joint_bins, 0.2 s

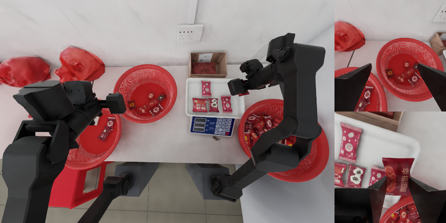R joints -14 125 127 -83 -3 -28, 438 -332 167, 15 1 -99, 24 -97 3, 34. L joints 0 69 75 -45 -1 -1, 350 232 297, 77 1 -64, 2 -100 1, 86. Camera 183 -12 660, 28 5 -96, 2 -100 -5

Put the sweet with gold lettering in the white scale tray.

143 133 140 124 128 146 79 128 128 128 128 128 128 255
